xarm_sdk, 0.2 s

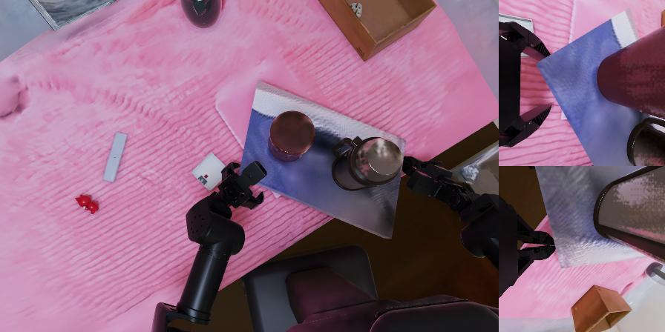R 342 -316 33, 58 20 -79, 75 -51 42, 0. L 381 144 3, 24 -41 -88, -89 -46 -3, 94. Camera 282 170 1183, 12 -3 -99, -20 -98 0
right.set_servo_cartesian([342.0, -316.0, 33.3, 152.0, -26.4, 68.7])
right.set_gripper_position(0)
left.set_servo_cartesian([381.3, 144.4, 3.3, -178.0, -28.3, -63.6])
left.set_gripper_position(850)

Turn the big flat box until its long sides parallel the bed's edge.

right.set_servo_cartesian([369.0, -306.4, 40.9, 151.2, -28.1, 73.5])
left.set_servo_cartesian([358.0, 119.5, 7.3, -179.7, -30.3, -61.3])
